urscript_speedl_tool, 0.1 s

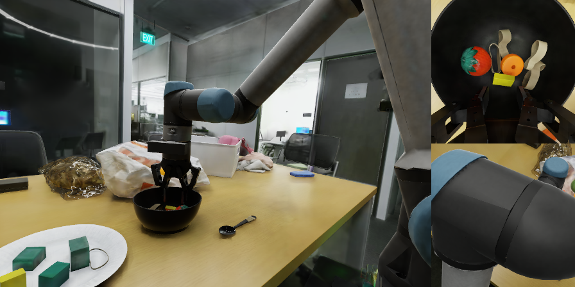R -98 220 556, 0 100 0, -99 0 15, 40. Camera 276, 1 12 99, 100 -7 0

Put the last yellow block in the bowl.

speedl(in_tool([-0.001, -0.003, -0.051, 0.00, 0.00, 0.00]), a=5)
rq_move(136)
